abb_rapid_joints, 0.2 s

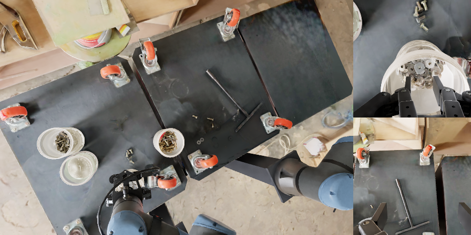R joints -72 -53 -112 -76 82 16, 370 -339 561, 50 2 -86, -1 -100 -3, 88. L joints -56 -80 -155 -34 90 54, 277 314 128, 0 0 -100, -35 -94 0, 32. Camera 456 212 829, -3 -23 -97, -43 -87 22
T_ROB_R: MoveAbsJ [-72.3,-53.0,-111.6,-76.3,82.4,15.7], vmax, fine, tool0;
T_ROB_R: g_MoveTo 87.6;
T_ROB_L: MoveAbsJ [-55.5,-80.0,-155.5,-34.2,90.1,54.2], vmax, fine, tool0;
T_ROB_L: g_MoveTo 31.5;

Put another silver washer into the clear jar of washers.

T_ROB_L: MoveAbsJ [-55.5,-77.6,-154.7,-37.5,90.1,54.2], vmax, fine, tool0;
T_ROB_L: g_MoveTo 32.8;
